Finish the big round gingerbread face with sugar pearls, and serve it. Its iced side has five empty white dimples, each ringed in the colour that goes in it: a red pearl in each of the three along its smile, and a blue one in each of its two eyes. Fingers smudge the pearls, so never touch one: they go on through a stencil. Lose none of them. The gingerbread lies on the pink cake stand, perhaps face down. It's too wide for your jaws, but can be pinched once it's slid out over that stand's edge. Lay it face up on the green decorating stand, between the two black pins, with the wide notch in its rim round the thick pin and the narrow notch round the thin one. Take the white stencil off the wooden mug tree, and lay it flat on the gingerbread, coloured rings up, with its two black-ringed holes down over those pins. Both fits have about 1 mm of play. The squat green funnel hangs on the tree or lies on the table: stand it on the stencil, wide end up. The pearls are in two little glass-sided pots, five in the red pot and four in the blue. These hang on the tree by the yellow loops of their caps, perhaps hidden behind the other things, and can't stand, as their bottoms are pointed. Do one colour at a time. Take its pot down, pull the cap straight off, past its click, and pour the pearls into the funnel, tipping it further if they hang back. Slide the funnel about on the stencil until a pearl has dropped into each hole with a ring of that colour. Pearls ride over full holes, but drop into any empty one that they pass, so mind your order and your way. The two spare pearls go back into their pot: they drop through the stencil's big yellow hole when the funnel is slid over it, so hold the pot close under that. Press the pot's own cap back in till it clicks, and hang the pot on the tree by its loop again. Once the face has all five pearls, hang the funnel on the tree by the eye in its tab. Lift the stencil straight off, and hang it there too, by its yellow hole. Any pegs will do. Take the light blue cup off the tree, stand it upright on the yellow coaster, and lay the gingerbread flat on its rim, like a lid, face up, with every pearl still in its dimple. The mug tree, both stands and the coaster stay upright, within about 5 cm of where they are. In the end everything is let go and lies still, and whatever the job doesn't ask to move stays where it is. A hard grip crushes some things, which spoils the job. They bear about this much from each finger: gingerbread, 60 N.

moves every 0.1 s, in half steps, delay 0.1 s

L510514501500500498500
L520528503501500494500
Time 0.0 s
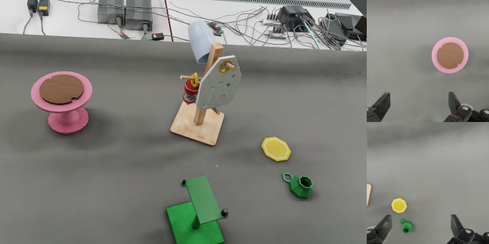C549 R661584437494600500600506500085e676528319 L406585406499600494600502507085e414527292

L537552507503498490500
L553570509504498486500
L552566507504496488500
L554568505504496488500
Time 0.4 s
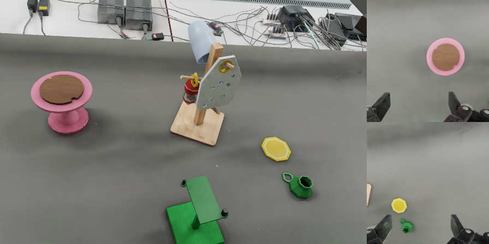C549 R661584437494600500600506500085e676528319 L409591407502600494600498507085e414527292

L558568506506494487500
L562572506506494485500
L548554502506496489500
L546554500506496489469
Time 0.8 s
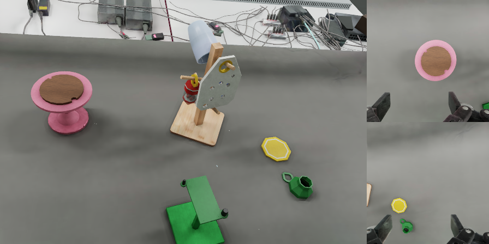C549 R661584437494600500600506500085e676528319 L418603409509599496599491508085e415527292

L550556503506494489469
L558566504506494487470
L546552500504496488486
L548556502504496488463
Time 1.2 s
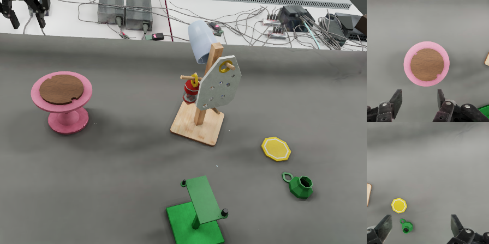C549 R661584437494600500600506500085e676528319 L425612409515599498599485509054e415527292

L552558507506494487463
L559568510506494485465
L546554506504496488480
L548558506504498488478
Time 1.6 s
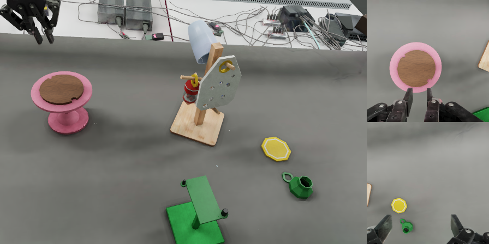C549 R661584437494600500600506500085e676528319 L431620410520598499597480511022e416528293

L549560510506498489483
L557568511506498487484
L545554508506500489500
L545556508506502489500
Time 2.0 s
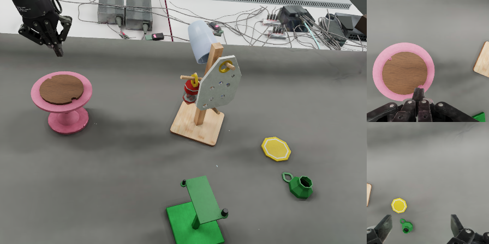C549 R661584437494600500600506500085e676528319 L438631411526597501596474513000e417529296

L547560510506500487500
L555568511506500485500
L543552508506500489500
L541554507506502489500
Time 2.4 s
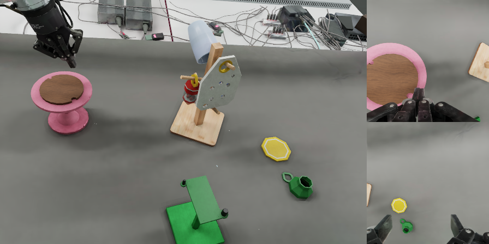C549 R661584437494600500600506500085e676528319 L445640412532595503594468514000e418530300

L539550509506500489500
L537546509507500491500
L529546506505500493500
L524542505505502495500
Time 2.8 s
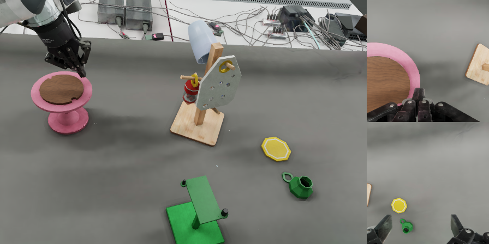C549 R661584437494600500600506500085e676528319 L450648413536593504592464514000e418532304

L518534504505502495500
L511526506504502497500
L510520503
L508516503
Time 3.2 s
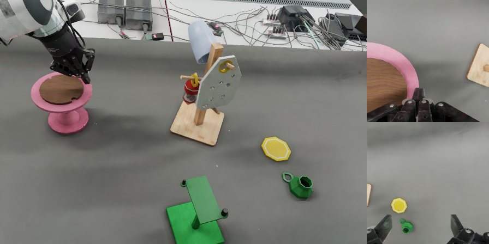C549 R661584437494600500600506500085e676528319 L452654413538593504592462514000e419533307

L508516503
L508518503
L506520503
L506516501
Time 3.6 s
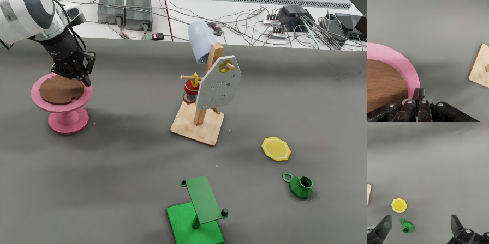C549 R661584437494600500600506500085e676528319 L452656413538593504592462514000e419534308

L506510501
L508504501
L508500503
L508498503
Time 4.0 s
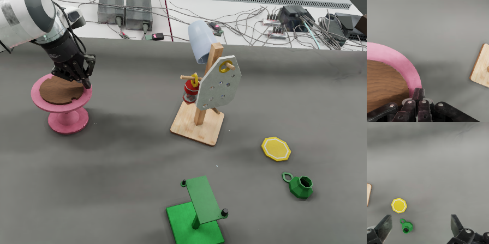C549 R661584437494600500600506500085e676528319 L452658413538593504591462514000e419535309

L506500501
hold
hold
hold
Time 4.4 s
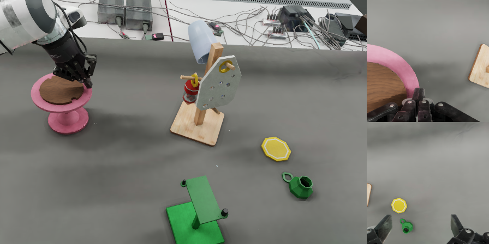C549 R661584437494600500600506500085e676528319 L453658414538592505591461513000e419535309

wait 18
L498500500
hold
L498500498
L498502498
hold
L498504498500500500514
L498504498
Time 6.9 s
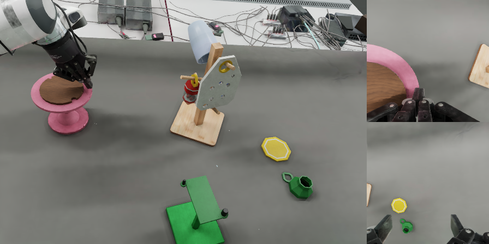C549 R661584437494600500600506500085e676528319 L453658414539592506591461513001e419535309

L498506498
L498506500500500500492
L498506500500500500491
L498506500500500500492
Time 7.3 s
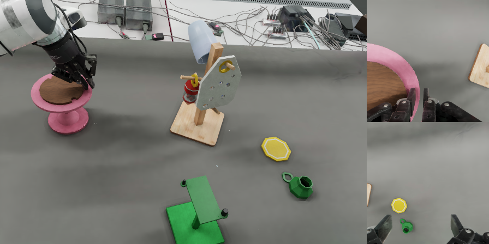C549 R661584437494600500600506500085e676528319 L453659413539592505591461513009e419535309

L496506499
L498508500
L498506500
L498506502
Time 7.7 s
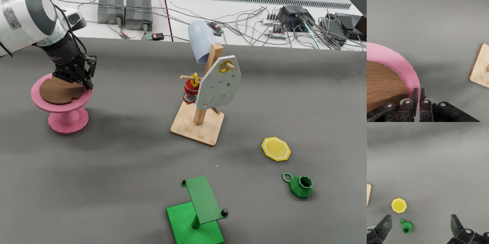C549 R661584437494600500600506500085e676528319 L453659413539592506591461513005e419535309

L498506502500500500514
L498506502
L496506501500500500505
L494506501500500500494
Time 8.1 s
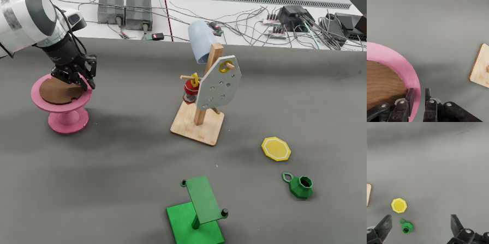C549 R661584437494600500600506500085e676528319 L453659413539592506591461513018e419535309

L494506501
L494504503
L494502503498500500506
L494502503498500500506
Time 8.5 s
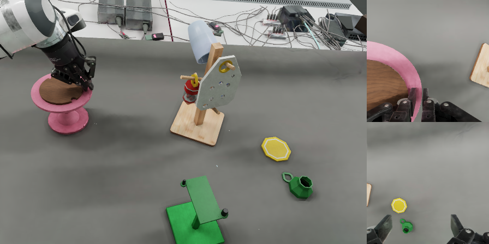C549 R661584437494600500600506500085e676528319 L453660413539592506591461513012e419535309

L494502503498500500508
L492504501
L492504501498500500506
L490504501
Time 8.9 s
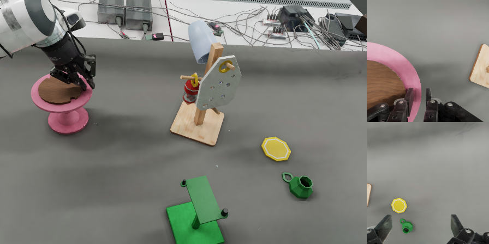C549 R661584437494600500600506500085e676528319 L453659413539592506591461513020e419535309

L490504499498500502506
L488504498
L488504498498500502505
L486506496
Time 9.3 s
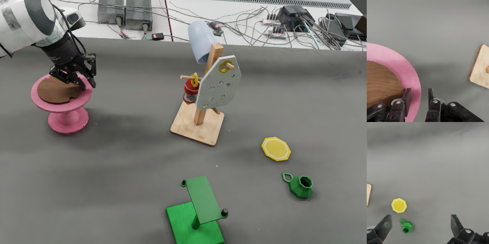C549 R661584437494600500600506500085e676528319 L453659413539592507591460513026e419535309

L488506496
L488506496
L488506496
L488506496
L490506497
L490506497
L490506497
L490506497
L491506495
L489506494
L489506494498502502506
L487504494498502502506
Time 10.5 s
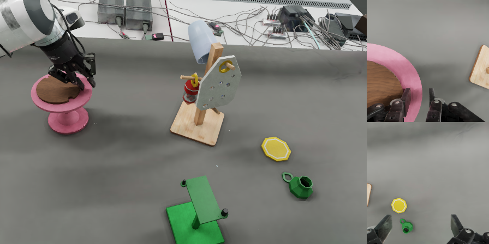C549 R661584437494600500600506500085e676528319 L452659413539592507591460513029e419535309

L487504494498502502508
L487506494
L487506494498502502506
L487506492
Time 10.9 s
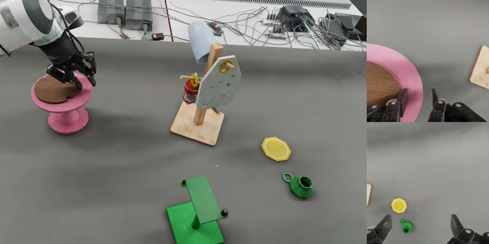C549 R661584437494600500600506500085e676528319 L452659414539592507591460513037e419535309

L489506492498502502506
L489506492
L489506492498502502506
L489506492
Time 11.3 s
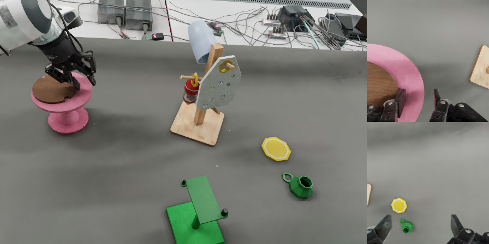C549 R661584437494600500600506500085e676528319 L451658414539592507591460513043e419534308

L489506492498502502507
L489508494
L491508495498500502508
L491508495498500502505
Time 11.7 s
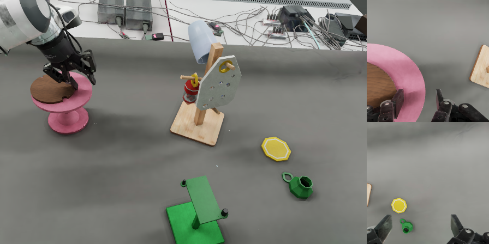C549 R661584437494600500600506500085e676528319 L450658413539592506591460513050e419534308

L491508495498500502509
L489510494
L489510494498500502508
L489510492
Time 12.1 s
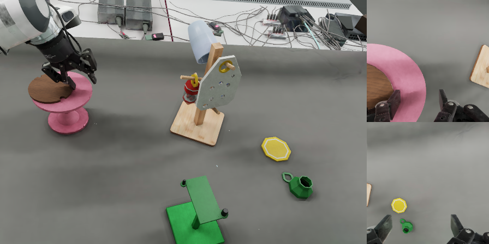C549 R661584437494600500600506500085e676528319 L450658413539592506591460513059e418534308

L489510492500502502508
L489510492
L489510492500500502508
L489510492
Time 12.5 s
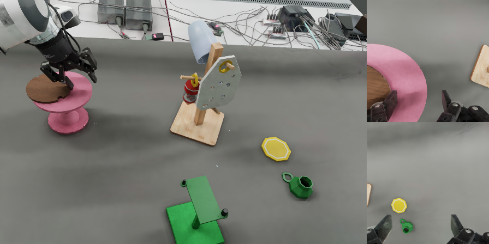C549 R661584437494600500600506500085e676528319 L449658413539592506591460513067e418534308

L489510492498500502508
L489512492
L491512493498500502508
L491512493498500502505
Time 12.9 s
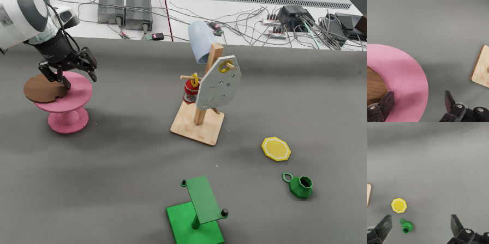C549 R661584437494600500600506500085e676528319 L449658413539592506591460513075e418534308

L491512493500502502509
L491512493500502502505
L491510493
L493510493
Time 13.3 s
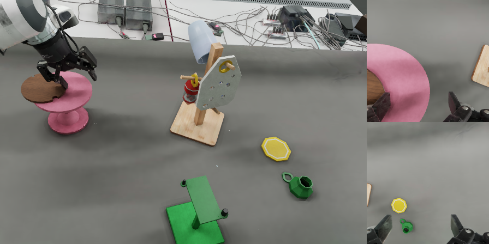C549 R661584437494600500600506500085e676528319 L448658413539592506591460513085e418534308

L493510493
L493510493
L493510493
L495510493
L495510493
L493510493
L495490493498500502493
L497472494498500502493
L486448496497502494485
L480426499498504486492
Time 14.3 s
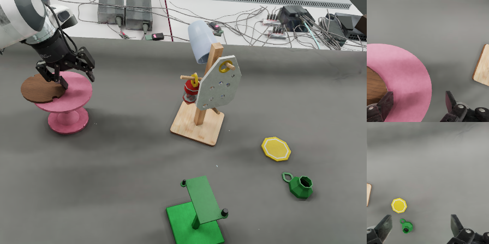C549 R661584437494600500600506500085e676528319 L447658413539592506591461513077e418534308

L444418509496510465492
L417418517495514447500
L389428530495516431500
L377442544496516425500
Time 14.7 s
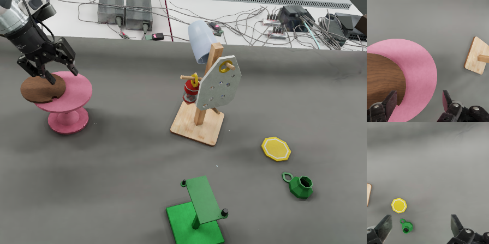C549 R661584437494600500600506500085e676528319 L436649409554584498584447510069e412534308

L378464569502516422479
L386482588506514420479
L398512588509514418466
L405532578509514418481
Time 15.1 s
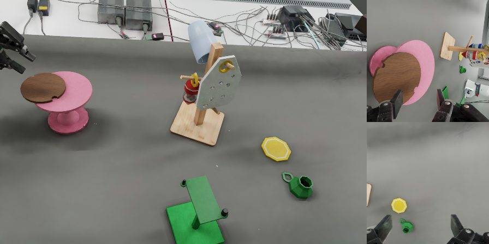C549 R661584437494600500600506500085e676528319 L413642411582557493558419505050e395545319

L423566552506514420486
L436590528504512422500
L460592513505510430500
L477584507504510438500
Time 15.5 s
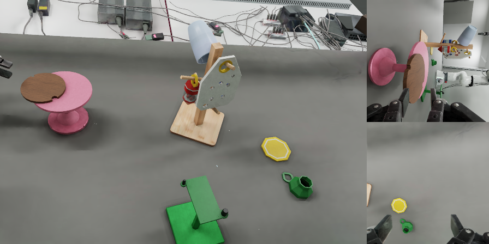C549 R661584437494600500600506500085e676528319 L398653412597522489522403503033e376573332

L512548514505506460500
L538514521505504478500
L541486526505504491500
L533468526506504497500
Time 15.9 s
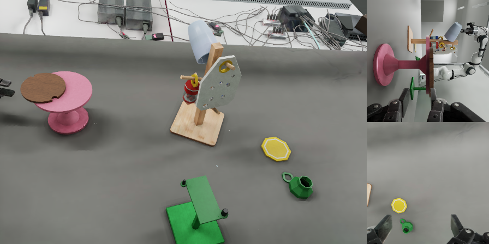C549 R661584437494600500600506500085e676528319 L397666410599501487501400503033e368596335

L523468523
L518474520
L518478518
L518480516
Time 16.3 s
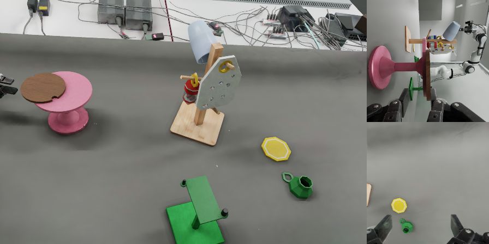C549 R661584437494600500600506500085e676528319 L399664411599500486500400501033e369596336

L516482514
L513488512
L507494507
hold
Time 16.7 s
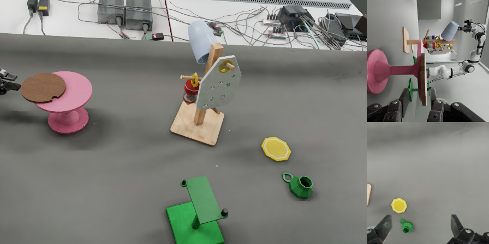C549 R661584437494600500600506500085e676528319 L401662413599500485500400499033e370595336

hold
L496502499
L496502499
L496502499
L496502499
hold
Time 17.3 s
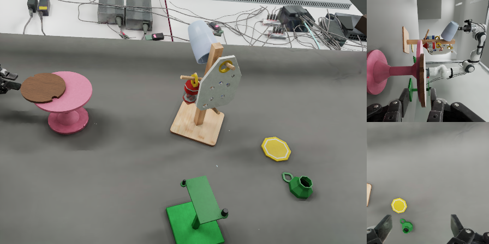C549 R661584437494600500600506500085e676528319 L401661413599500485500400500033e370595336

hold
hold
hold
hold
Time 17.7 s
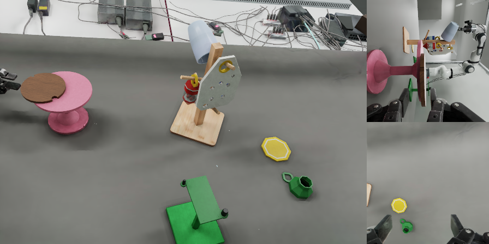C549 R661584437494600500600506500085e676528319 L401661413599500485500400500033e370595336

hold
L514500498
L525498495
L535496494
L539496495
L539494495
L535494494
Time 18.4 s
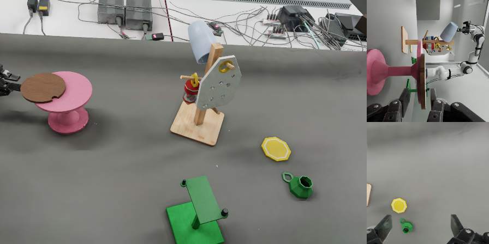C549 R661584437494600500600506500085e676528319 L403662412599498486498400502033e370594336

L531494494
L529494494505500505500
L529496494506500503500
L529496494506500503500
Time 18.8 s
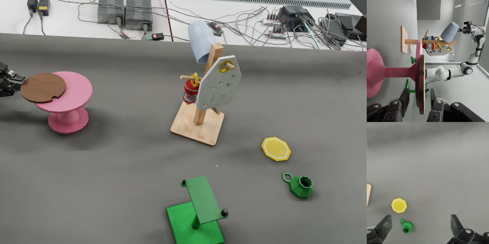C549 R661584437494600500600506500085e676528319 L407661412599498485499400503033e372592337

L525498495506500503500
L519498496508500503500
L515498496508500503500
L510498497508500503500
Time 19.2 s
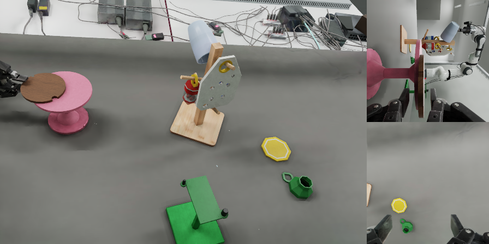C549 R661584437494600500600506500085e676528319 L409661412599498485498400503033e372590337

L510498497508500503500
L510498497508500503500
L510498497506500503466
L508498497504500503466
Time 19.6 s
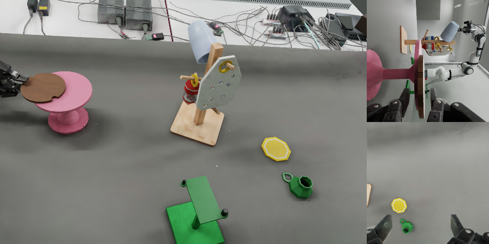C549 R661584437494600500600506500085e676528319 L410661412599498486499400501033e372589337

L504500497502500502468
L500502498500500502483
L498502498500500502492
L496502497500502500492
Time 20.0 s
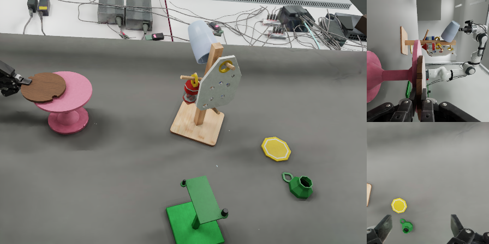C549 R661584437494600500600506500085e676528319 L411661412599500486500400500008e373587337

L496502497500502500492
L496502497
L496502497
L496502497
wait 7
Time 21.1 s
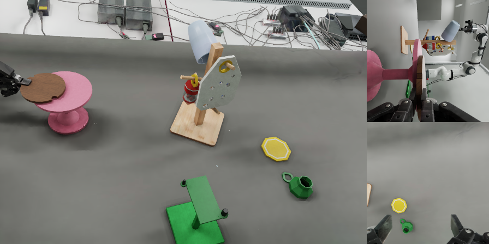C549 R661584437494600500600506500085e676528319 L411661411599500486500400500008e373587336

hold
hold
hold
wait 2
R485506490499498506500 L500488502
